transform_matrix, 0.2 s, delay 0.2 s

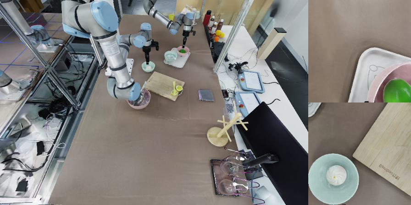R 297 -108 181, 0 0 -100, 16 -99 0, 68. L 672 306 69, -5 -31 -95, -14 -94 32, 4. Camera 408 -1129 1009, -2 57 -82, 100 5 1
right matrix: 0.986 0.165 0.000 0.297 0.165 -0.986 -0.005 -0.108 0.000 0.005 -1.000 0.181; gripper: 0.068
left matrix: 0.989 -0.138 -0.051 0.672 -0.148 -0.938 -0.313 0.306 -0.005 0.317 -0.948 0.069; gripper: 0.004

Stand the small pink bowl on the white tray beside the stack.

right matrix: 0.986 0.164 0.001 0.297 0.164 -0.986 -0.005 -0.108 0.000 0.005 -1.000 0.180
left matrix: 0.989 -0.139 -0.052 0.671 -0.148 -0.938 -0.313 0.305 -0.005 0.317 -0.948 0.060; gripper: 0.000
